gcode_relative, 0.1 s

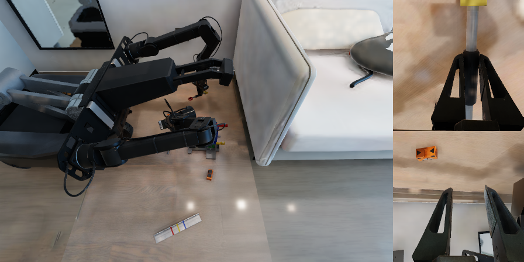R 105 -13 186, -34 50 -79, -87 -48 7, 31. L 266 341 89, -1 -3 -100, 76 -64 1, 15. Camera 287 -663 980, -2 61 -79, 100 5 1

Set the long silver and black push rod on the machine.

T1 G91 G1 X-1.3 Y-3.0 Z17.0 A4.4 B0.3 C2.7 S31.0
T2 G91 G1 X-9.6 Y-24.4 Z1.3 A-4.2 B1.6 C-2.2 S0.0
